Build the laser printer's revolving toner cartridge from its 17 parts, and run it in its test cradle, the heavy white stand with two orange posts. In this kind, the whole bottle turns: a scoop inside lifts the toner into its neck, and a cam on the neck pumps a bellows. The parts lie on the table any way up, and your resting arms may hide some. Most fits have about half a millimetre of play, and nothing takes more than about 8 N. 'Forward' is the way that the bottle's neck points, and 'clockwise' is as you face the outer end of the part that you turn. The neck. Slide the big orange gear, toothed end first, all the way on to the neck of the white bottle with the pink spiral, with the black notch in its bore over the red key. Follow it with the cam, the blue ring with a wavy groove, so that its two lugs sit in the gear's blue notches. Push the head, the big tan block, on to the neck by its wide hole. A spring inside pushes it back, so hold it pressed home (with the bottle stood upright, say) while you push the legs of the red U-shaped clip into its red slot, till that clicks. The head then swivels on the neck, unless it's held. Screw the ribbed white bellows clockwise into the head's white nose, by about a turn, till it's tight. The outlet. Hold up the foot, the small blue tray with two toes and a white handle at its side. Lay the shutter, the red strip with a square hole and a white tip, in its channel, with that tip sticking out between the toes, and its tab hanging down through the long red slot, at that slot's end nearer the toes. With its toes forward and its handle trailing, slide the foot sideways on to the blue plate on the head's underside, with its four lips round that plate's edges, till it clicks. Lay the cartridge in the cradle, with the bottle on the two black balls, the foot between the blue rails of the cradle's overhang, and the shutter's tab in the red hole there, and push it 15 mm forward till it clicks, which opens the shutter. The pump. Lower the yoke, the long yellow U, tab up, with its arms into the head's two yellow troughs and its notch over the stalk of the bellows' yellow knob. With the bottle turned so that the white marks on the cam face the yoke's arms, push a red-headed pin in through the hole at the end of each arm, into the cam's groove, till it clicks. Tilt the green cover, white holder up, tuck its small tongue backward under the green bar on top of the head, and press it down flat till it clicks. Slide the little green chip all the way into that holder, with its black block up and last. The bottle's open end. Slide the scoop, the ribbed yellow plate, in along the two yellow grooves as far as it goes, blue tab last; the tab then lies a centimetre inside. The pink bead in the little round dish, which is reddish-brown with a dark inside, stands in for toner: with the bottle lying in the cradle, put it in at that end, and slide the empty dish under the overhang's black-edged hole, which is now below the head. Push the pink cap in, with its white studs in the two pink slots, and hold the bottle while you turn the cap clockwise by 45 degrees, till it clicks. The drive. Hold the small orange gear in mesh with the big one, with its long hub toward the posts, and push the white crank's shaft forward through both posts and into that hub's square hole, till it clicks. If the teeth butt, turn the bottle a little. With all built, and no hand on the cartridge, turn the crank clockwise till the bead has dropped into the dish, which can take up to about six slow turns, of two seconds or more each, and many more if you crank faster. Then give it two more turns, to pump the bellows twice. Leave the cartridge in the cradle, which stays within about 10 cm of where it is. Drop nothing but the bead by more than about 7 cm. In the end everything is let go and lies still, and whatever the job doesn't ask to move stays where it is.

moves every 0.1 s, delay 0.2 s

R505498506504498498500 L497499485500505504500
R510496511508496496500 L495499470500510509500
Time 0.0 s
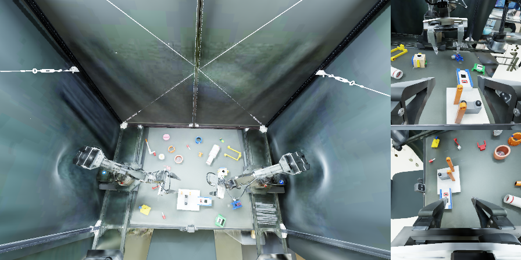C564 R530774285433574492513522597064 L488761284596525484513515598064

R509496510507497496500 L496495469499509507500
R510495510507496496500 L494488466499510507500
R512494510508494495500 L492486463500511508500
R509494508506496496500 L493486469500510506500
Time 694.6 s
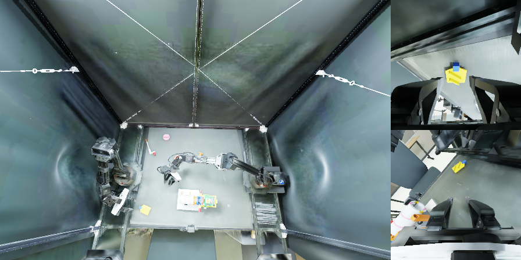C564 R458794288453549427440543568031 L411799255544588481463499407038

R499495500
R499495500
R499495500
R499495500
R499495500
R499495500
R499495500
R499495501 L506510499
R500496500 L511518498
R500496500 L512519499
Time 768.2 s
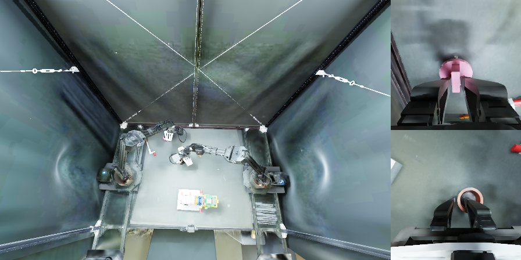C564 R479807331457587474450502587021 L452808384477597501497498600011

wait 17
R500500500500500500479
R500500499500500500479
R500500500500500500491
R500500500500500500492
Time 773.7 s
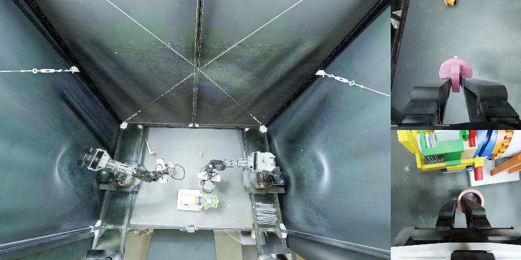C564 R531801284492587451402501517008 L467782317540579547481457588011

R508510478500495500492 L501504465505513487490
R506509483500497500492 L501503471504511490490
R505506491 L501503469505513490490
R503505498 L501505467505513487490
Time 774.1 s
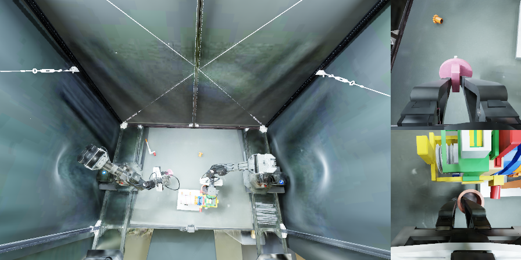C564 R534803277495587451400500509008 L467783304557570544486456589011

R503504500 L502506460505516484490
R503504500 L503505459505517484490
R503504500 L504505461505516483490
R503504500 L505505461504515482490
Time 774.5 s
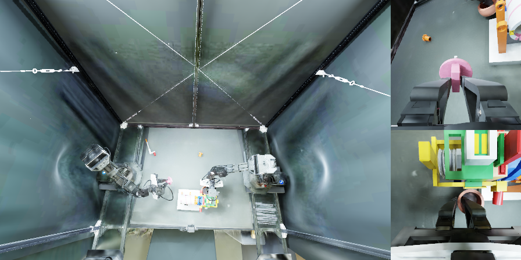C564 R535804275495587451400499508008 L467784292574557536490457590011

R502503500 L506506461503515482490
R502503500 L507506462502515482490
R502504500 L505505475502510488490
R502504500 L505506479501509490490
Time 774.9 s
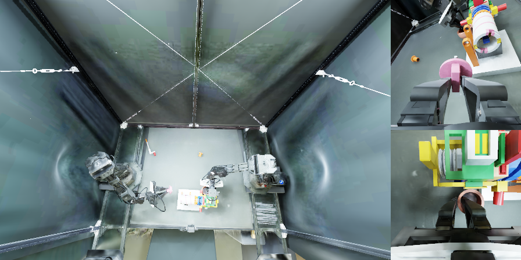C564 R535804275495587451400499508008 L469785278589539523495459591011

R502504500 L506508480500508490490
R502503500 L506509481500508490490
R502503500 L504507483500507493490
R502503500 L507505488501505495490
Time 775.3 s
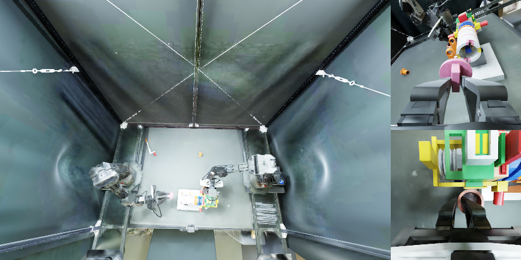C564 R535804275496587450400500508008 L471788271595528514498461592011

R502503500 L509503492501504497490
R502503500 L510502493500502497490
R501502500 L510502496
R501502500 L510502496
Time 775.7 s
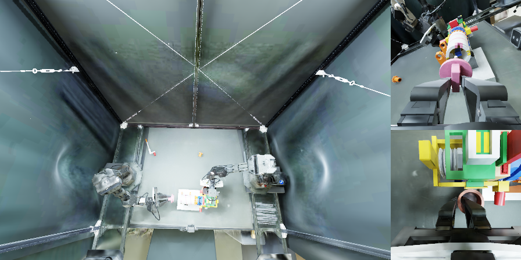C564 R535804275496587450400500508008 L472789267597523508502460592011

L510501496500501498490
L509502497
L507501498
L504500498
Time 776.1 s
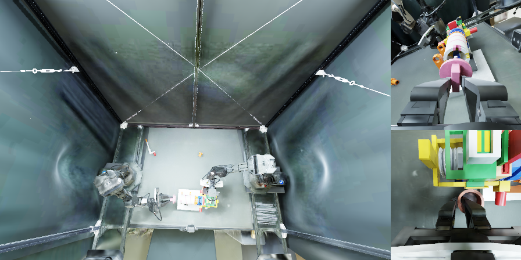C564 R535805275496587450400500508008 L475790266597522507502461592011

L502500498
L502500498
L502501499
L502501499
L502500498
L502500499
L502500499
L502500499
L502500499
L502500499
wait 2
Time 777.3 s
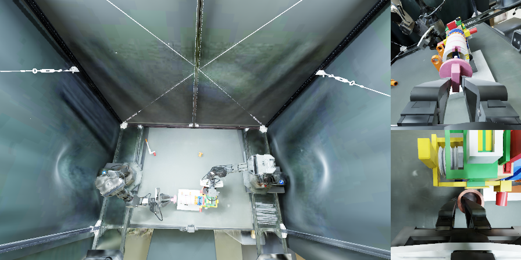C564 R535805275496587450400501508008 L476790266597522507502461592011

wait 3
R501503499
R502505498
R501507497
R502507496
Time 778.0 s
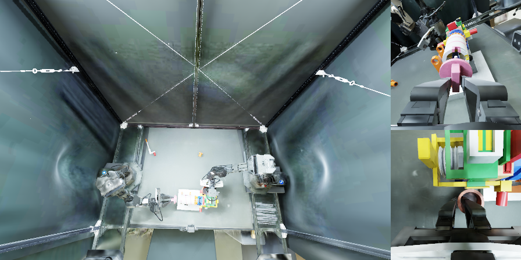C564 R535805275496587450400501508008 L477790266597521507502461592011

R502506496
R503506496
R503506496
R503505496
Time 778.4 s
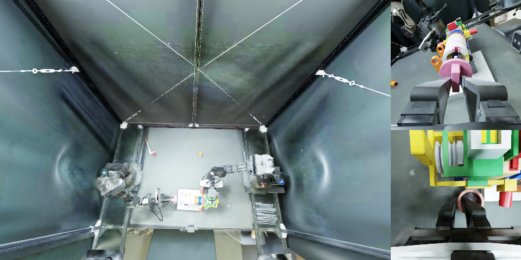C564 R535807275496587451400500509008 L477790266597521507502461592011

R502504496
R503503496
R500500500500500500492
hold
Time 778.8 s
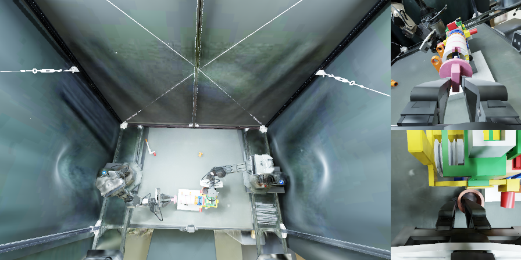C564 R535808275496587450400500509008 L477790266597521507502461592011

hold
hold
R500500500500500500516
R500500500500500500516
R500500500500500500513
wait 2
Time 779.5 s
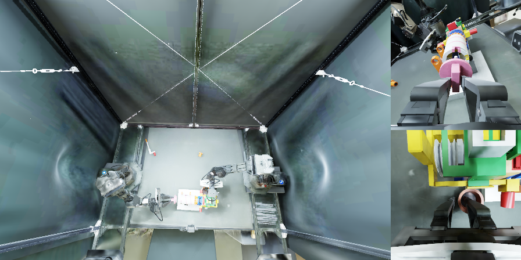C564 R535808275496587450400500509022 L477790266597521507502461592011

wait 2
R497489506497500500500
R494477512495500500500
R489474520488500502500
R485477525483500503500
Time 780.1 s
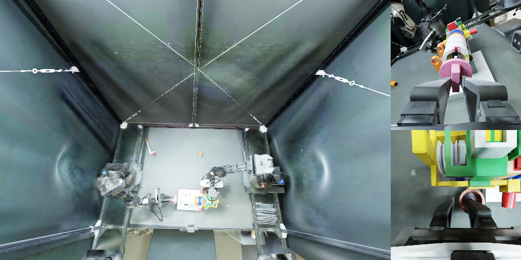C564 R536806275497586449400502508023 L477790266597521507502461592011

R488488526480501502500
R493497525479501501500
R494503519479501501500
R493505514479501501500
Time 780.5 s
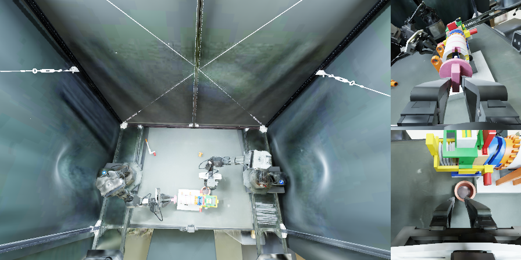C564 R533800284496574433400501507023 L477790266597521507502461592011

R490506509479501501500
R490506504481500501500
R491504502486500501500
R492503500492500501500
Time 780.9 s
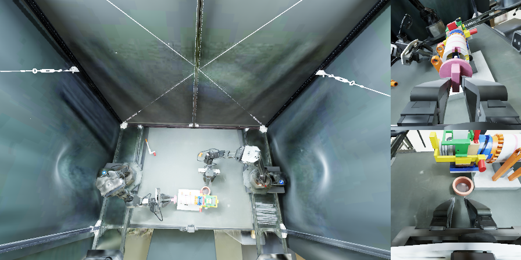C564 R532803289496555417400503507023 L477790266597521507502461592011

R494504499495500501500
R494504498496500501500
R494504498496500502500
R495504498497499502500
